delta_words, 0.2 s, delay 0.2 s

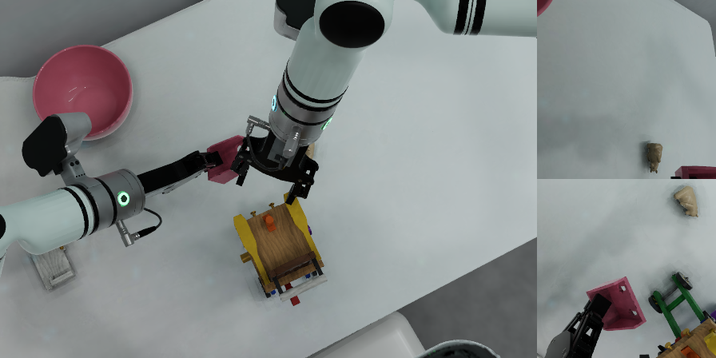R 0 741 173, -20 95 -23, 93 11 -34, 56. L -75 812 219, 62 65 44, 64 -75 19, 5. Camera 949, 0 97 23, 100 0 0

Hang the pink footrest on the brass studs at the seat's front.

R left 10 away 10 tipnear 4 cw 16 tipleft 3 open 1 L up 2 away 1 tipaway 0 close 5
